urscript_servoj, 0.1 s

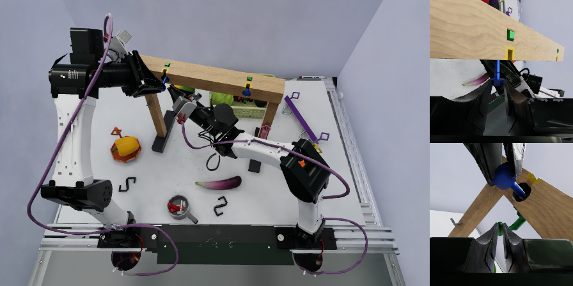R joints 50 111 78 54 -8 -40, 375 149 341, 48 80 36, 50 -59 64, 9. L joints -3 92 124 -72 39 -29, 328 172 405, 57 -65 -51, -13 -68 72, 21. Camera -172 21 944, 51 -1 -86, 0 -100 1
servoj([0.8780, 1.9306, 1.3610, 0.9416, -0.1392, -0.6894]) # right
rq_move(231) # right
servoj([-0.0527, 1.6066, 2.1643, -1.2643, 0.6778, -0.5045]) # left
rq_move(196) # left

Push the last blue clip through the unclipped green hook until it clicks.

rq_move(255) # right
servoj([-0.0561, 1.6198, 2.1669, -1.2338, 0.6765, -0.5100]) # left
rq_move(255) # left
